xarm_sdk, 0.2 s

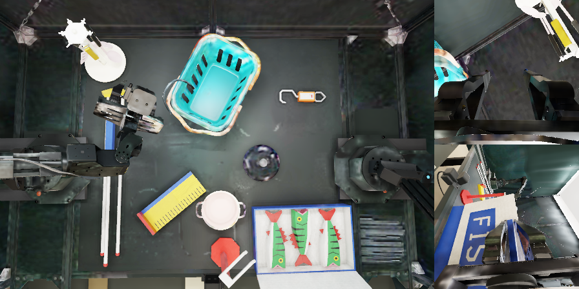R -354 -240 208, 50 86 2, -4 0 100, 15. L 197 196 192, 86 1 -51, 25 86 44, 46. Camera -1 3 888, 9 -1 -100, 0 -100 1
right.set_servo_cartesian([-353.9, -239.6, 208.5, 88.7, 2.0, 149.9])
right.set_gripper_position(216)
left.set_servo_cartesian([197.4, 195.8, 192.4, 139.3, 48.0, 131.5])
left.set_gripper_position(643)

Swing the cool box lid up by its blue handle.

right.set_servo_cartesian([-356.8, -240.7, 212.3, 89.2, 0.4, 150.4])
right.set_gripper_position(169)
left.set_servo_cartesian([217.7, 212.3, 180.5, 134.9, 53.9, 136.2])
left.set_gripper_position(653)
